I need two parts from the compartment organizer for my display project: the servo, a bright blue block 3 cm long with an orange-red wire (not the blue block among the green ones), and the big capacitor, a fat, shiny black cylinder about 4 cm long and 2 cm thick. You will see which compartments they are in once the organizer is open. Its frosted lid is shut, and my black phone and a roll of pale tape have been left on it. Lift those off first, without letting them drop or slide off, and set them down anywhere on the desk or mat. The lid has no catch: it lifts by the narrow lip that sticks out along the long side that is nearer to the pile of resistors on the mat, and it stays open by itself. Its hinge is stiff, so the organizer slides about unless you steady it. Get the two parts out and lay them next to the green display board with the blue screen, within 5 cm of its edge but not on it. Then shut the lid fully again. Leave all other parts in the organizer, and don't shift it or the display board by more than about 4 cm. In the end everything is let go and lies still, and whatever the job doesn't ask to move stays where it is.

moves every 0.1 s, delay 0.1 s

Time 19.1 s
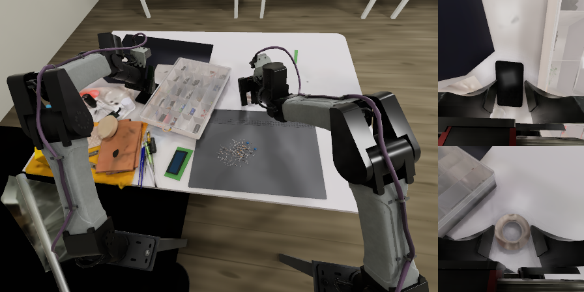C563 R521640377472544585595500531087 L417642390523580555593500463064

hold
R502477494 L497481493
R503455489 L495461488
R500443482499500503500 L494440482
R496432479499501506500 L493419478
R495443485500501506500 L492422485503499500500
R490463483496501510500 L494422484507499500500
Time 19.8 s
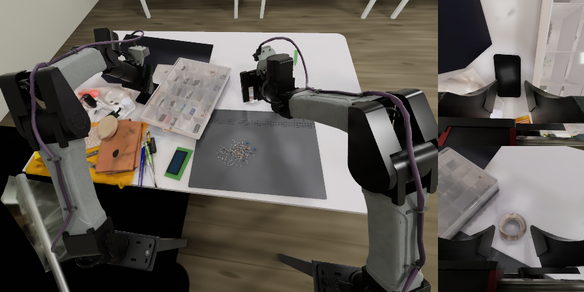C563 R522626374472542586596504529087 L416632386523583551593498462064

R487484480491501514500 L497432476506499500500
R487494477489501514500 L500445473504499499500
R483490476490500516500 L505457465506498498500
R479480476492500518500 L510466460508496498500
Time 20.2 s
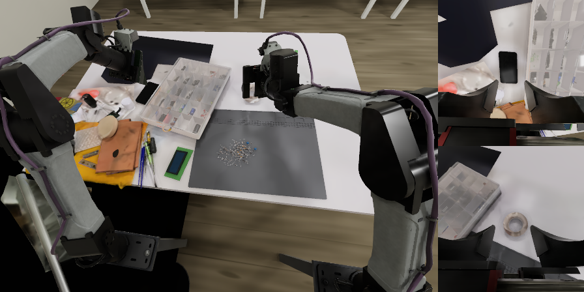C563 R522627370472545585596516523087 L416619380523581555593499462064

R477474478494499519500 L512470460511495497500
R473472477494499520500 L514464470517494497500
R470473477494498520500 L515462476520493497500
R469474476495497520500 L518464475520493497500
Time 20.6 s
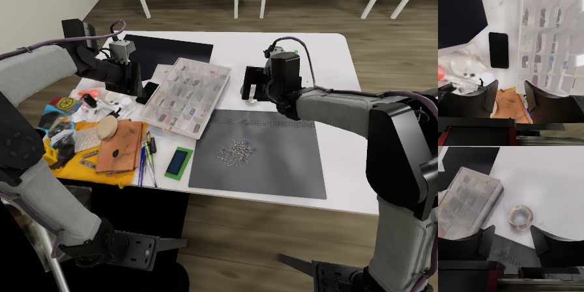C563 R519627366469547583593532516087 L419619363523579557594497465064

R473474481497497516500 L513466488518494498500
R474473483498497516500 L510468488518493499500
R473470483499497518500 L509470484518492499500
R471469481498498520500 L513474471517491498500
